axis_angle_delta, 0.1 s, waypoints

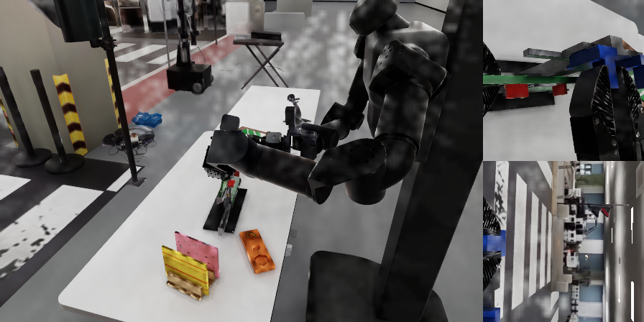R 452 102 318, 100 3 -3, 3 -100 1, 16. L 463 192 249, 13 -71 -69, -99 -2 -17, 7. Camera 221 1039 797, 19 -85 -50, -98 -21 0

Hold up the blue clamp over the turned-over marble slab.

right position: 0.0 0.3 0.4; rotation: 0.03 -0.83 0.56 1.3; gripper: 0.0
left position: 0.9 0.1 0.0; rotation: -0.03 0.97 0.24 5.7; gripper: 0.0
